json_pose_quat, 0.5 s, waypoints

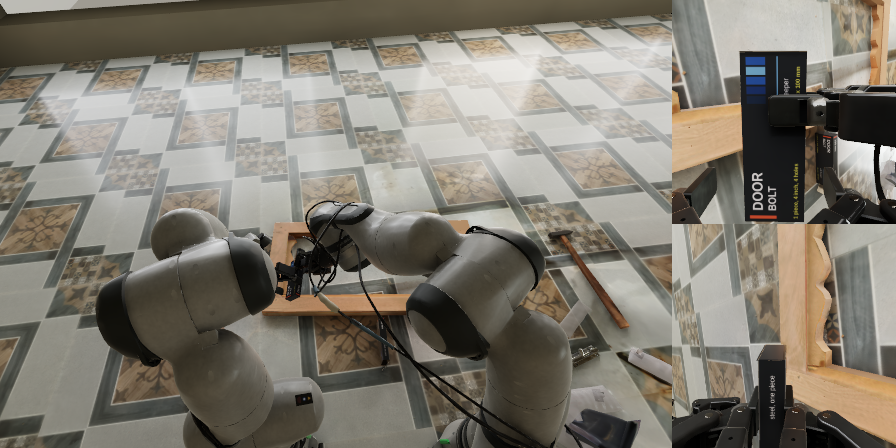R 444 233 157, 0 71 -71, 0 -71 -71, 22. L 387 245 150, 0 -71 -71, -1 -71 71, 89. Camera -127 70 1091, 63 4 -77, 4 -100 -2
{"right": {"position": [0.444, 0.233, 0.157], "rotation": [0.382, -0.924, 0.001, 0.001], "gripper": 0.022}, "left": {"position": [0.387, 0.245, 0.150], "rotation": [0.383, 0.924, -0.003, 0.001], "gripper": 0.089}}

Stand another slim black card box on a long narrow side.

{"right": {"position": [0.453, 0.212, 0.154], "rotation": [0.368, -0.930, -0.002, 0.002], "gripper": 0.021}, "left": {"position": [0.386, 0.285, 0.189], "rotation": [0.384, 0.923, -0.002, 0.000]}}
